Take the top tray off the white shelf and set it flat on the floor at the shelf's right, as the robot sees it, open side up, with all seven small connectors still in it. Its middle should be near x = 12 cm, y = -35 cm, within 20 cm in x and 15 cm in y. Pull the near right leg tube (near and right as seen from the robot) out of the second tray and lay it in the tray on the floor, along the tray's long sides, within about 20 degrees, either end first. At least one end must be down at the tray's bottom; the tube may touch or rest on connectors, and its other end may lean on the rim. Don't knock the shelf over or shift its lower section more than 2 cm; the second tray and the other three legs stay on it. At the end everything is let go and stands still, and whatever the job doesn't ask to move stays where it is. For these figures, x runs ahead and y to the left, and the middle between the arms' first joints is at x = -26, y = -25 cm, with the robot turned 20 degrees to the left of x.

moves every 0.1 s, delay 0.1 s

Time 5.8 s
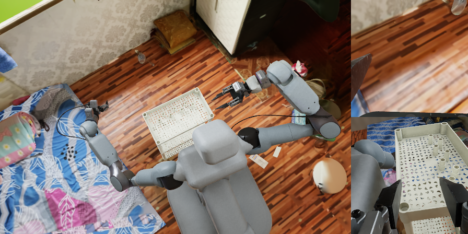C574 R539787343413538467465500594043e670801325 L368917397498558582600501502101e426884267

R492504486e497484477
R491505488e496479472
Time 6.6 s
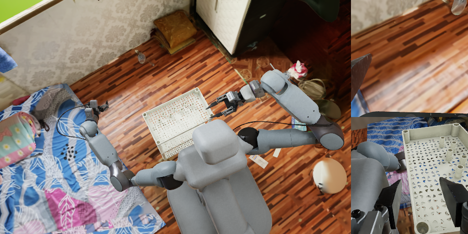C574 R533789334413538468465500594043e667790311 L368917397498558582600501502101e426884267

R495503494500500501500e496492486
R496502496e495490484
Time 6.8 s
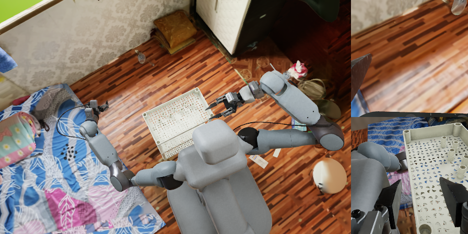C574 R532789333413538468465500594043e667789309 L368917397498558582600501502101e426884267

R499503499
hold
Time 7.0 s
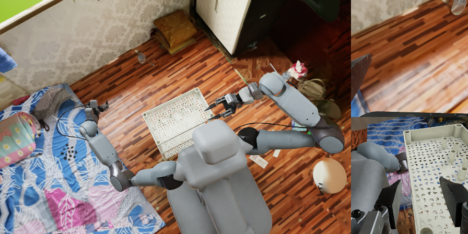C574 R531790333413538468465499594043e666787306 L368917397498558582600501502101e426884267

hold
hold
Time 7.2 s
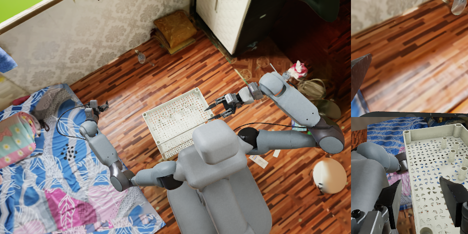C574 R531790333413538468465500594043e666787306 L368917397498558582600501502101e426884267

hold
R488505492502498496500
R476510485503497492500
R476511486504497492500
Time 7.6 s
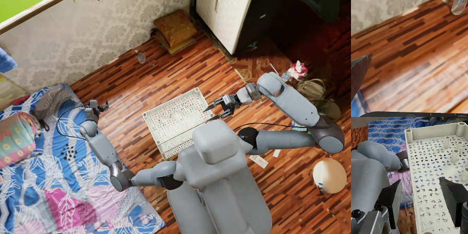C574 R528791331415541467464500593043e664783306 L368917397498558582600501502101e426884267

R477513487504497492500
R474514485504497492500e469461493
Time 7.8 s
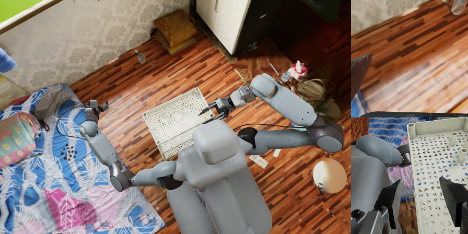C574 R523794328418547466461499592043e659776306 L368917397498558582600501502101e426884267

R473515485504497491500e466461492
R475517487504497492500
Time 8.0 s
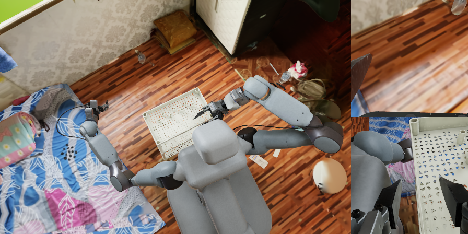C574 R518797324422552466459499591043e653769305 L368917397498558582600501502101e426884267

R478516489503497494500
R483515491502498495500
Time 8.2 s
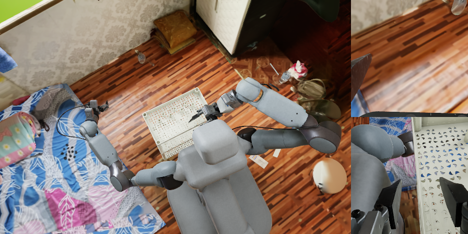C574 R513800322425557465457499590043e647762304 L368917397498558582600501502101e426884267

R486513493502499496500
R490509495502499497500
